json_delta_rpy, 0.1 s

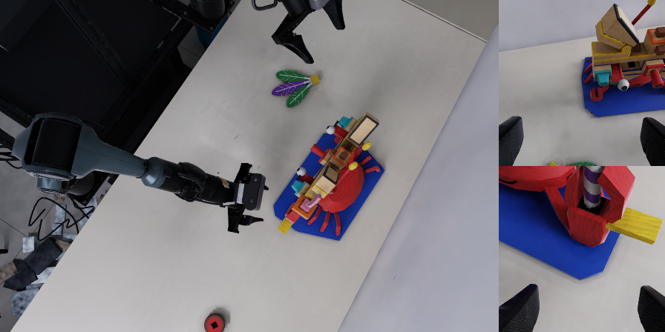R 422 -100 82, 63 26 -73, 38 -92 -1, 71. L 359 213 326, 75 -8 -66, -15 -99 -5, 91. Camera 453 -195 964, -12 18 -98, 84 55 0

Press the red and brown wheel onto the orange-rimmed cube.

{"right": {"position": {"x": -0.5, "y": -12.4, "z": -0.8}, "rotation": {"roll": -0.4, "pitch": 2.2, "yaw": 0.4}, "grip": 0.72}, "left": {"position": {"x": -9.6, "y": 5.4, "z": -7.3}, "grip": 0.93}}
